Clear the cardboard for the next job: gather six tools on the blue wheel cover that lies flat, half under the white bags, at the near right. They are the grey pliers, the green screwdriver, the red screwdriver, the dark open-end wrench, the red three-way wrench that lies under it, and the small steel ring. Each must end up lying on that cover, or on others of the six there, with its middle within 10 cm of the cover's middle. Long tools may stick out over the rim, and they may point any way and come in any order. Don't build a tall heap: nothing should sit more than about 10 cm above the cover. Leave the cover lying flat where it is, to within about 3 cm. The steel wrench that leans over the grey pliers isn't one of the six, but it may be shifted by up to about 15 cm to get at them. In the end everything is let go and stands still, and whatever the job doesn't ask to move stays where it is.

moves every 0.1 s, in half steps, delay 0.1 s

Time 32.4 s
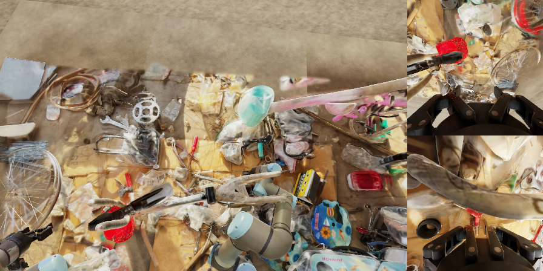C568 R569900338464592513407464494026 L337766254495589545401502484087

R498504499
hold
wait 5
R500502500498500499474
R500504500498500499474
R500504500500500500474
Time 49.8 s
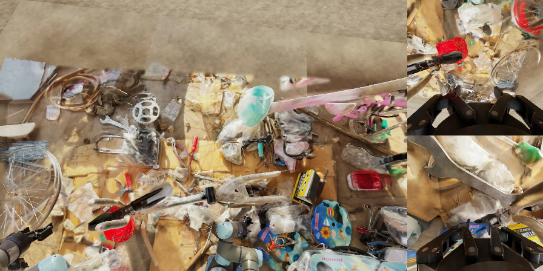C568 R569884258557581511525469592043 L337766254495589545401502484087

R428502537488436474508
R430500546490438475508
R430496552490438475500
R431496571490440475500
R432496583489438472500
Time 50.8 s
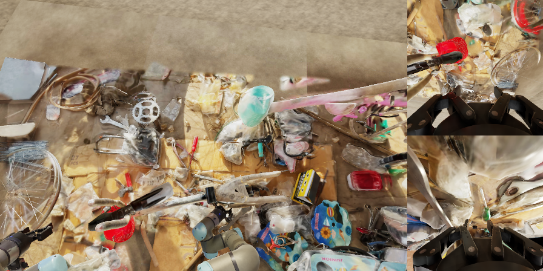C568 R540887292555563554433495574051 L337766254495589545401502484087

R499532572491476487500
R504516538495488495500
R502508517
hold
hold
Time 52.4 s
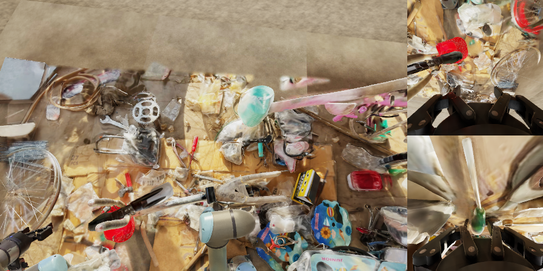C568 R550900314553563557426502567051 L337766254495589545401502484087

R499502502500500500460
R500502500500500500460
R500500500500500500460
R500500500500500500463
R500500500500500500463
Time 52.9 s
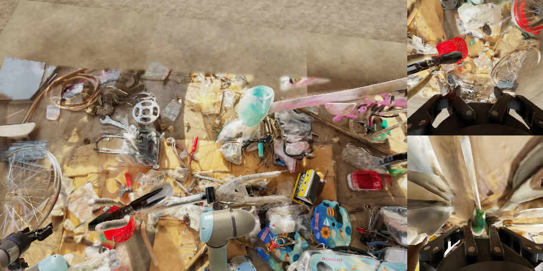C568 R550900314553563557426502567037 L337766254495589545401502484087

R500500500500500500463
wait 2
R492484490503500497490
R484470481508500494490
R472456459505496491490
R465458443498494493490
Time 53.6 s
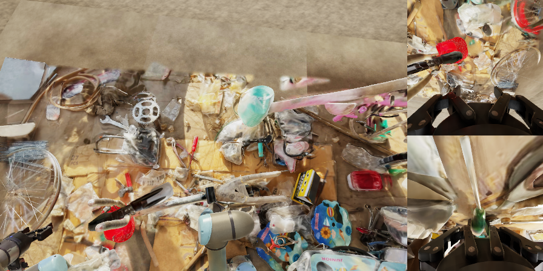C568 R548897312554560558426502567037 L337766254495589545401502484087

R465462422489492495490
R471466416485492496490
R478464403482492499490
R484460398479494501490
R497460394480500505490
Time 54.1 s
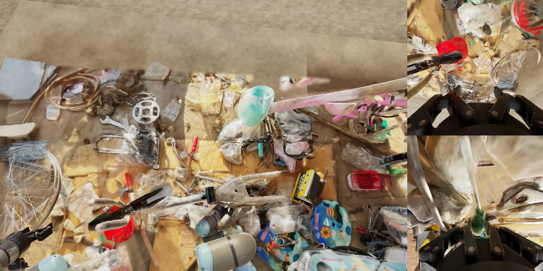C568 R542889294553564555422511562037 L337766254495589545401502484087

R511460395482504506490
R544464398484516504490
R567468402485522502490
R602478413483538502490
R616486421482544504490
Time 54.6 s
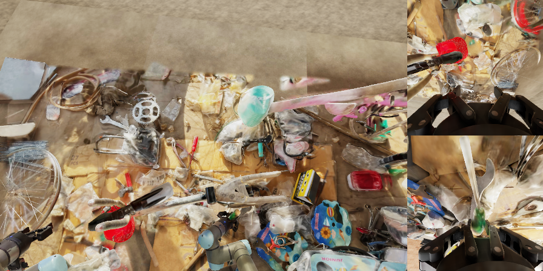C568 R550881271556573540428518567037 L337766254495589545401502484087

R629496427482556504490
R629500429484558504490
R629504427486564507490
R627504426490564508490
R624506421492566506490
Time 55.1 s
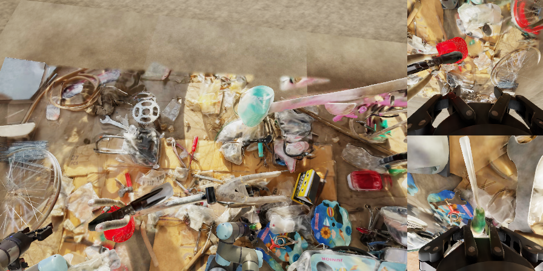C568 R578880254562578504462526589037 L337766254495589545401502484087

R619506418495566505490
R614508412497568505490
R614508412501568504490
R613512410502568499490
R612516408503566495490
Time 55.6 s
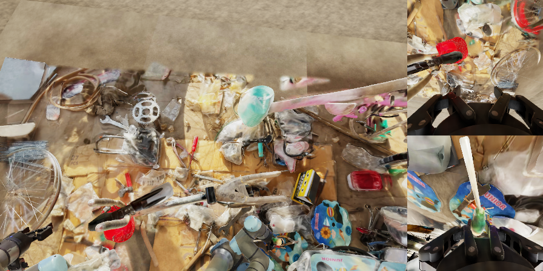C568 R605882235552580471512527595037 L337766254495589545401502484087

R597528416503558488490
R584536427502550484490
R553544450500532485490
R533544461498522491490
R514538477499508496490
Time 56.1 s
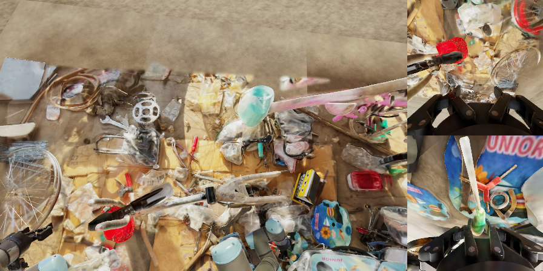C568 R624889219545576453549523584037 L337766254495589545401502484087

R511532482
R505522489
R504516493
R502512492
R502512492
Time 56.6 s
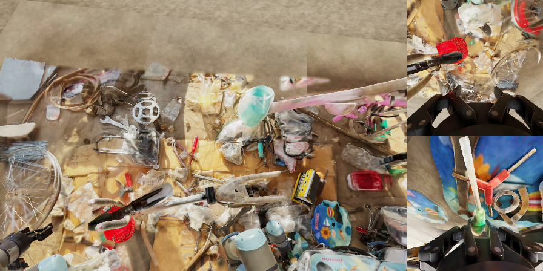C568 R626894216545576452552522583037 L337766254495589545401502484087

R500510494
R499504498
hold
hold
hold
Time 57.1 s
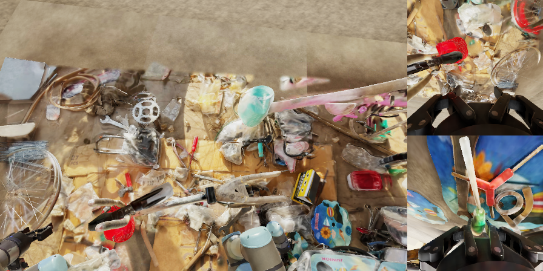C568 R626896215545576452552522583037 L337766254495589545401502484087

hold
R500500500500502500514
R500500500500502500513
R502500501500502500513
R502500501500500500510
hold
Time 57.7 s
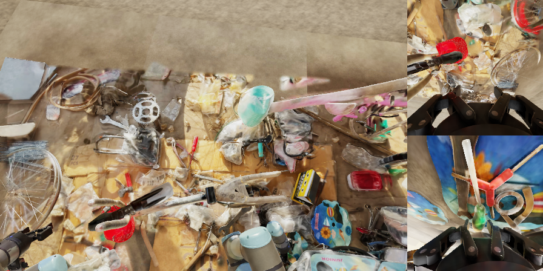C568 R626896215544576452552522582050 L337766254495589545401502484087

hold
hold
R499490504
R497480510
R499466518506506500500
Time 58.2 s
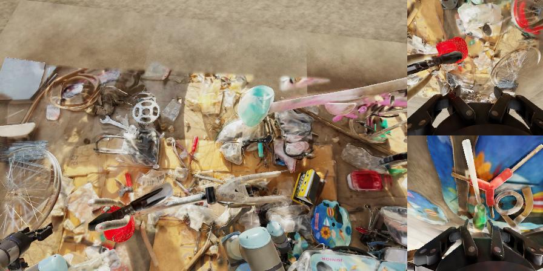C568 R626895215544576452552522582050 L337766254495589545401502484087

R500462523510512503500
R499452533521526506500
R496450538527534509500
R482432543532544511500
R470420542533546515500
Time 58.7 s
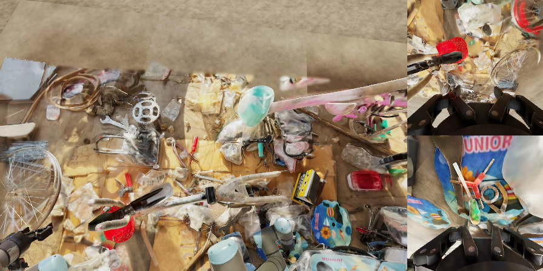C568 R625885222532584456565515575050 L337766254495589545401502484087

R450388549539550517493
R439372552541552517493
R423352556543554516493
R415348554541552515500
R407344554540550513500
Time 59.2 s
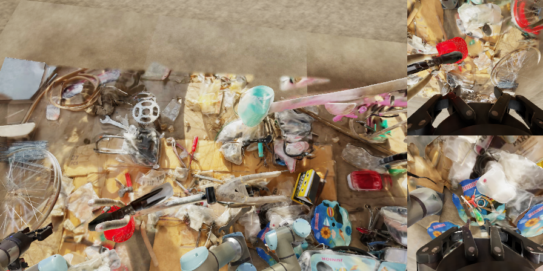C568 R612859233506597476588506547043 L337766254495589545401502484087

R406346551538546512500
R402346550536544512500
R400348548534544511500
R398350549532544511492
R396350549532542511492
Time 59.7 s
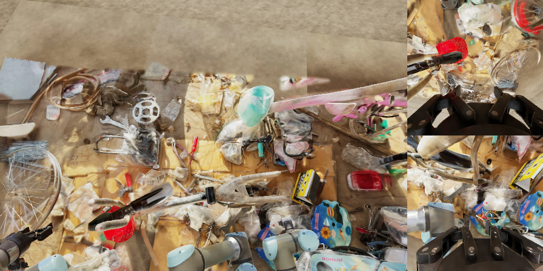C568 R590824245493600505599506514043 L337766254495589545401502484087

R393352550532540511493
R393352550530540510500
R393356550528538510500
R391356552529538508500
R389360553527536507500
